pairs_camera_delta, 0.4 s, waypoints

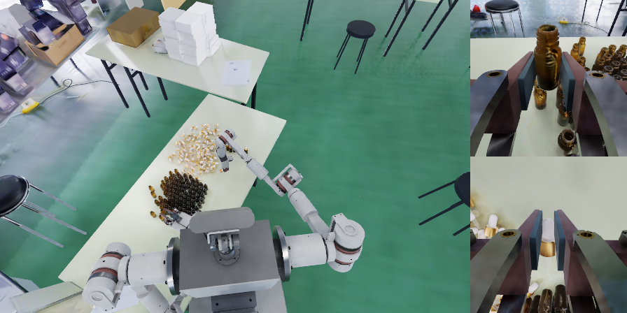R -60 72 1439, 4 42 90, 39 83 -40, 11. L -354 282 1256, -79 -21 58, 52 -73 44, 21. Camera 1334, -2 -54 -84

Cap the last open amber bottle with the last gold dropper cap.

R: position x=-2 y=+4 z=+0 rotation rx=-0.6 ry=-4.8 rz=-10.1 grip=-8 | L: position x=+1 y=-1 z=+0 rotation rx=+0.0 ry=+0.1 rz=+0.1 grip=-7
